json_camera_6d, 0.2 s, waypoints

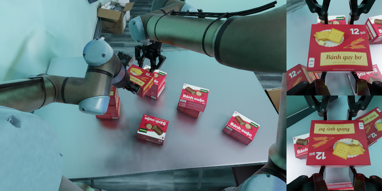R 8 -104 901, -24 83 50, -83 -44 33, 48. L -55 -28 844, 23 28 93, 83 44 -33, 48. Camera 884, 0 -61 -79
{"right": {"position": [0.008, -0.104, 0.901], "rotation": [-0.497, 0.340, -0.799, -0.834, -0.442, 0.330], "gripper": 0.048}, "left": {"position": [-0.055, -0.028, 0.844], "rotation": [0.502, -0.855, 0.131, 0.835, 0.439, -0.333], "gripper": 0.048}}

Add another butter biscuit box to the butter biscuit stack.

{"right": {"position": [-0.010, -0.103, 0.900], "rotation": [-0.450, 0.363, -0.816, -0.866, -0.401, 0.299], "gripper": 0.049}, "left": {"position": [-0.068, -0.028, 0.842], "rotation": [0.462, -0.876, 0.141, 0.862, 0.406, -0.304], "gripper": 0.048}}
